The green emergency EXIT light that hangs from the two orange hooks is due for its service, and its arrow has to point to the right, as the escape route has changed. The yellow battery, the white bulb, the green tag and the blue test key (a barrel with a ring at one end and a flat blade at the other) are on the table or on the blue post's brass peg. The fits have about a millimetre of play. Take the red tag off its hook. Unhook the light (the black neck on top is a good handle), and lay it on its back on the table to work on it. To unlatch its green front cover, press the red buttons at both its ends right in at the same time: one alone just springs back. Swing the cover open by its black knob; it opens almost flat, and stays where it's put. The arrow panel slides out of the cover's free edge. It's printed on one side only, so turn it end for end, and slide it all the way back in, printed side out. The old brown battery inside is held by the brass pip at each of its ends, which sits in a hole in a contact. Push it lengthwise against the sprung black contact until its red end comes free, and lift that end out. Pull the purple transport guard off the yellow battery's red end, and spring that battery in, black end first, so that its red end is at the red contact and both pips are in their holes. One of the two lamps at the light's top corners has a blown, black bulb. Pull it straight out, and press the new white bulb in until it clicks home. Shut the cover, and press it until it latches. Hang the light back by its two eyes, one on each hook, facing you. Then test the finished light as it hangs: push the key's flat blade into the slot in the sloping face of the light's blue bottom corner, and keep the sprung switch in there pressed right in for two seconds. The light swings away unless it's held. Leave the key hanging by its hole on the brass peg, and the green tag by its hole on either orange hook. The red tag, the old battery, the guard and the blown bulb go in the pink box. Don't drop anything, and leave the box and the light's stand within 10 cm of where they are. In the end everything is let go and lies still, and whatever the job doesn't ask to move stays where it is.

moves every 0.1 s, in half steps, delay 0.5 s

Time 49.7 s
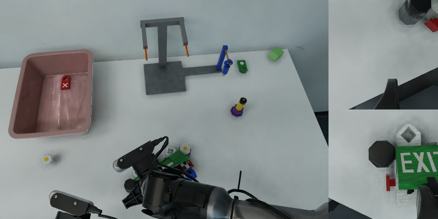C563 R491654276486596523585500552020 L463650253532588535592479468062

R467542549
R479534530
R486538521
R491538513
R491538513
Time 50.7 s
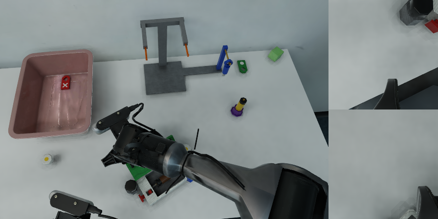C563 R476659298484595525585500552020 L463650253532588535592479468062

R498516502
R498516502
R498510500
R500504498
hold
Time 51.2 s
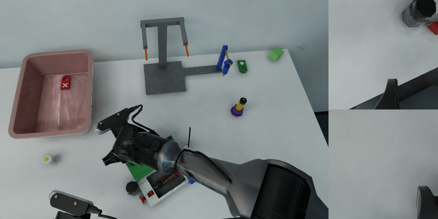C563 R476664300485596524585500552020 L463650253532588535592479468062

hold
hold
R500502498498498500519
R500502498498498500519
R500500500498500500512
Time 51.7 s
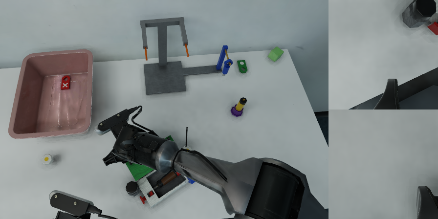C563 R475667300485596524585500553020 L463650253532588535592479468062

R498492502
R498490504
R498490504
R496490504
R496492504
R496492504
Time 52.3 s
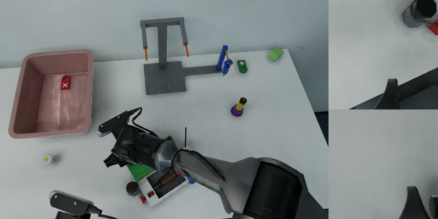C563 R476668299486596522585500553038 L463650253532588535592479468062

R509470491499500508500
R524448478497500512500
R533436471495500514500
R544448466494502523500
R556466461493504529500
R556482465495504530500
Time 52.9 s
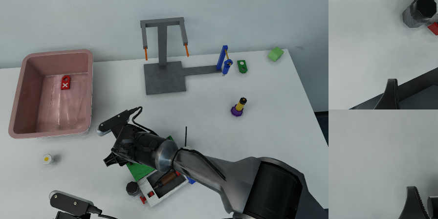C563 R476667300486596522585500553038 L463650253532588535592479468062

R541492454499502534500
R530496439502502540500
R517498449503500532500
R501504446507500533500 L516486522496490502500
R490508439511498533500 L530472545492478503500
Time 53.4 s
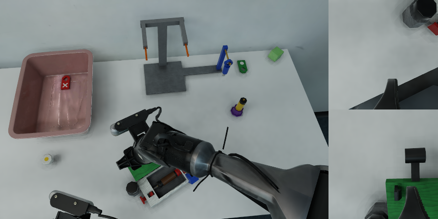C563 R485657293475595518585513551038 L463650253532588535592479468062

R488510439513496531500 L533468552490474503500
R498512441519500528500 L536472560487470507500
R508514444525502527500 L536478566487468509500
R511514455524504522500 L530482559489472509500
R529512473531508513500 L532488563489470509500
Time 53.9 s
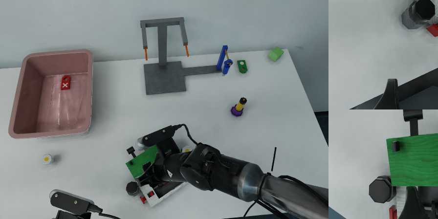C563 R491657282455587518581531549038 L465649254532588535593478470062

R550510487535512508500 L533492570489468509500
R553508497534512503500 L530496563491470509500
R562506506534510499500 L530502565493468509500
R569502513537510496500 L529508571491466511500
R563500514533510495500 L524510563493470509500
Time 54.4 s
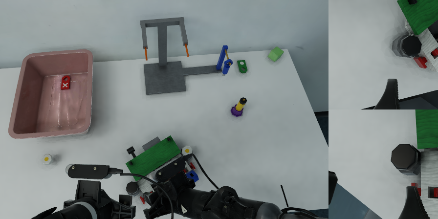C563 R491661270441576527574539554038 L473643266522592532598480490062

R570496519535510491500 L523516567493470509500
R576494522537510490500 L525522571493466511500
R568492521533508489500 L520520562495470510500
R570488523533508489500 L518526562495470510500
R568486525531508489500 L514530560495470510500
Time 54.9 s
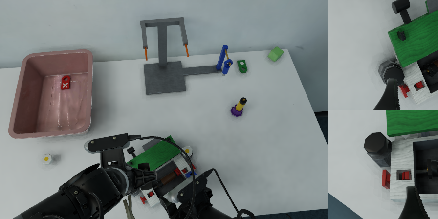C563 R502663269443568546578528556038 L481643279511595529598485512062

R566486525531506487500 L512532558497470510500
R546488519523504492500 L504524539497478510500
R527490511515502495500 L501522532499482508500
R514494505508500499500 L499520530499484508500
R508494503506500499500 L499520530499484506500
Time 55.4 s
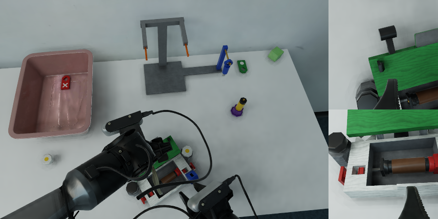C563 R516662273451560562583511555038 L487647292501597526594491532062

R508496503 L497520528499486506500
R508496505 L498516524499488506500
R508496505 L498516522499488506500
R504498502 L496514520499488506500
L496514520499490506500
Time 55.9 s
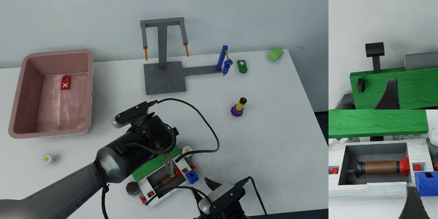C563 R522661275455556569585503553038 L490652299494597524590495544062

L494514520501490506500
L495510514501492506500
L493506509502494504500
L493504507
L493504505
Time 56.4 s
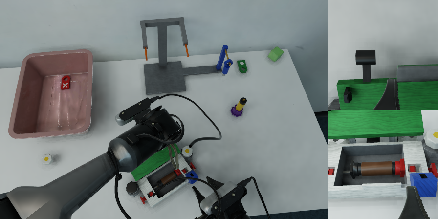C563 R523660276455555571585502553038 L491655302490597522586497550062

L493502505
L493504507
L493502505
L496502504
hold
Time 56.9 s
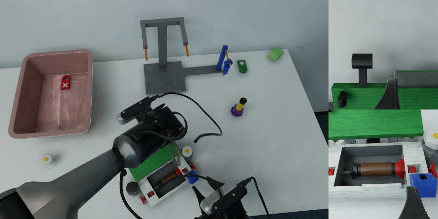C563 R523660276455555571585502553038 L491656304489597522585498553062

hold
hold
R498518504
R497536506
R497532506
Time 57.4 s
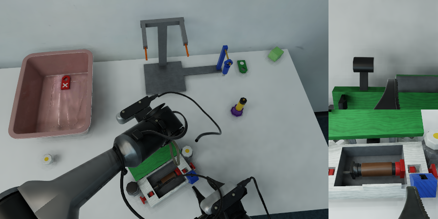C563 R523660276455555571585502553038 L490656304487597522584499554062

R492526515
R490522521
R490516519
R486512519
R484510519
R484510519
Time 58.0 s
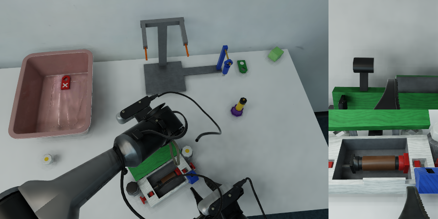C563 R522664276454555570584500555038 L490656305487597522584499554062

R484510519
R488506515
R491502511
R493500507
R495500506
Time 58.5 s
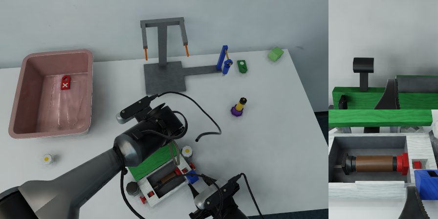C563 R521668279455555570584499555038 L490656305487597522584499554062

R495500506
R495500506
R497500506
R500500504500502502462
R500500502500500500462
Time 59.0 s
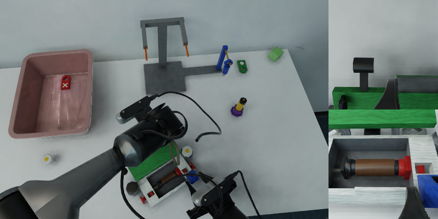C563 R520669281454555570584500555038 L490656305487597522584499554062

R500500500500500500477
R500500500500500500476
R500500500500500500476
R502506498498500498490
R506510497496500496490
R507512495496500496490
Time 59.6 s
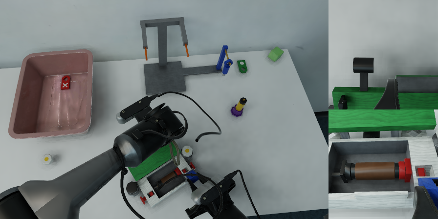C563 R519669281455555570584501554025 L490656305487597522584499554062

R507512495496500496490
R507512495496500496490
R507512495496500496490
R507512495496500496490
R507512495496500496490
R507512495496500496490
R507512495496500496490
R507512495496500496490
R507512495496500496490 L496518502
R507512495496500496490 L494534501
R507512495494500495490 L493544505
R507512495494500495490 L493548507502500502500
R507512495497500494490 L495532506
R507512495496500496490 L498518502
R507510495496500496490 L500508500
R507510495496500496490 L500506500
R507510495496500496490 L500506500
R507510495496500496490 L500506498
R507510495496500496490 L500506498500500498487
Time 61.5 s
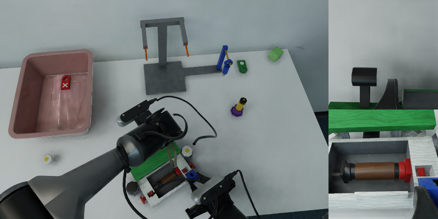C563 R519669281455555570584501554025 L489662305485596522584500554062

R507510495496500496490 L500504500500500500487
R504508496 L500500500500500500493
R504508496
R504508496
R504508496
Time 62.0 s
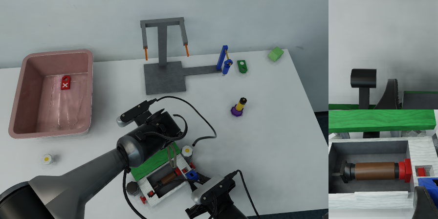C563 R519669281454555570584501554025 L489663305486596523584500554059

R504508496 L491496513498500500506
R504506496 L481490528
R504506496 L472486541
R504508496 L469484545
R504508496 L479488530
R504506496 L491494513
R504506496 L500496502
R504508496
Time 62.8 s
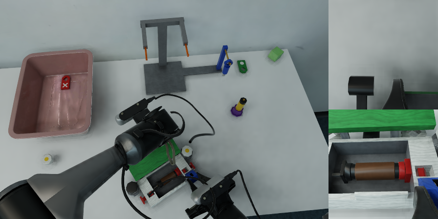C563 R519669281454555570584501554025 L487663308486596523584499554054

R504508498
R506506499
R504506498 L502498500500502500515
R504506496 L502498500500500500515
R504506496 L502498500500500500509
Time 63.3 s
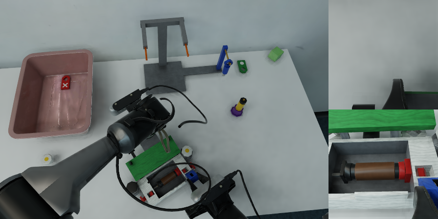C563 R519669281454555570584501554025 L484661313486596523584499554054

R504508496
R504506496
R504506496
R504508496
R504506496
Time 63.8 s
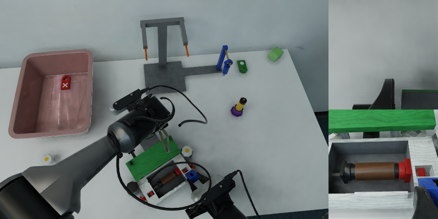C563 R519669281454555570584501554025 L484661313486596523584500554067

R504506498 L512504485
R504508498 L523508470
R504506498 L528514459
R504506496 L533516451
R504506496 L521508468
R504508496 L511498487
R504508496 L504492498506502497500
R504506496 L502490500506502499500
R504506496 L502490502
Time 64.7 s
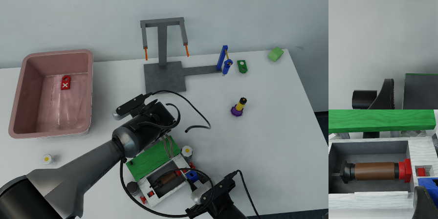C563 R519669281454555570584501554025 L486663308485597521584501554068

R504506496 L502492502
R504506496 L502494500502502498479
R504508496 L502496500502500498479
R504508498 L502498500500500500489
R504506498 L500500498500500500493
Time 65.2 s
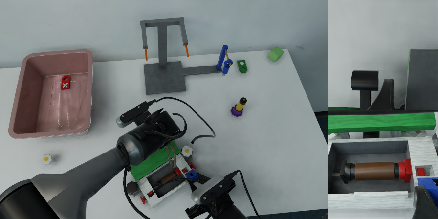C563 R519669281454555570584501554025 L488664305485597521584501554068

R504506498 L500500498500500500493
R504506496 L500500498500500500493
R504506496 L498498502504500502490
R504508496 L496496504509500507490
R504508496 L486492517507500507490
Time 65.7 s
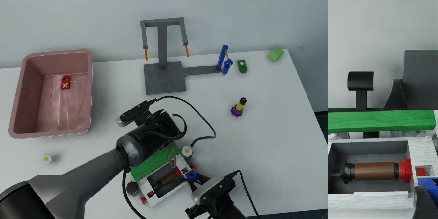C563 R519669281454555570584501554025 L489663306486596523584499554054

R504506496 L479490528506498505490
R504506496 L481492526
R504506498 L481490530502498500504
R506506499 L479490532
R506508499 L479490530500500502490
R504508496 L484494522
R504506496 L486498519
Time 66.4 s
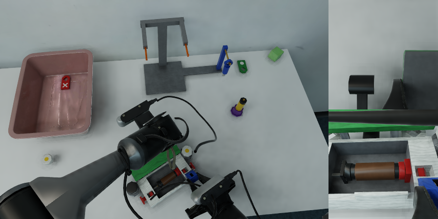C563 R519669281454555570584501554025 L488663307484595527585499553054

R502506496 L486500517
R504506498 L484500519498498502504
R504506498 L482502518498498502490
R504506498 L482504518498498502493
R504506496 L487506513496500502494
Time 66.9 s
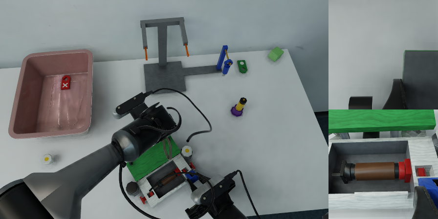C563 R519669281454555570584501554025 L486660311484595528585498553054

R504506496 L491508509496500502493
R504506496 L493508505
R504506498 L494508503
R504506498 L494508503
R502506496 L494508503
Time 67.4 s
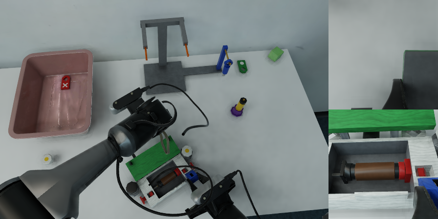C563 R519669281454555570584501554025 L484659314484594529585498553054

R502506496 L494506501
R504506496 L496504502
R506506499
R504506498
R504506498
